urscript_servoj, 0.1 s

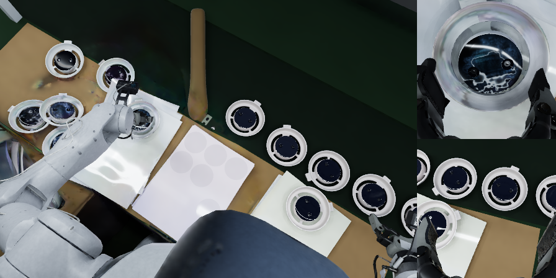R joints -86 -73 114 -117 -57 -24 67, 456 -353 240, 78 20 -59, 25 -97 -1, 121. L joints 93 -44 -88 -96 38 30 -55, 364 482 69, 35 18 -92, 43 -90 -1, 97. Camera 163 51 1064, 26 16 -95, 53 -85 0
servoj([-1.5046, -1.2707, 1.9842, -2.0423, -0.9954, -0.4233, 1.1656]) # right
rq_move(0) # right
servoj([1.6314, -0.7635, -1.5323, -1.6752, 0.6602, 0.5157, -0.9665]) # left
rq_move(50) # left

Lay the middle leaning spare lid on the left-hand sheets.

servoj([1.6557, -0.6853, -1.5975, -1.7379, 0.6372, 0.5345, -1.0518]) # left
rq_move(49) # left
